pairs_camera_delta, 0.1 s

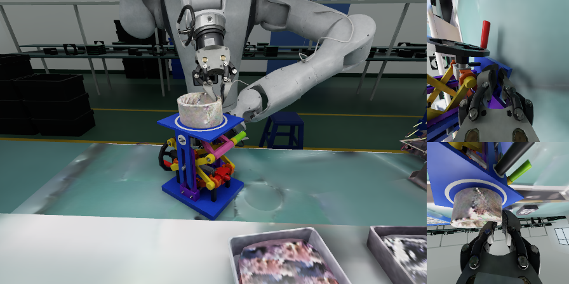R 13 -90 448, 14 99 -1, 99 -14 9, 10. L -51 64 634, -69 72 -5, 22 27 94, 0. Camera 394, 0 -87 -49

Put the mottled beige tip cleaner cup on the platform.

R: position x=+0 y=+1 z=+0 rotation rx=-0.5 ry=+0.0 rz=+0.0 grip=+15 | L: position x=+9 y=+9 z=+12 rotation rx=+1.5 ry=+0.7 rz=-1.4
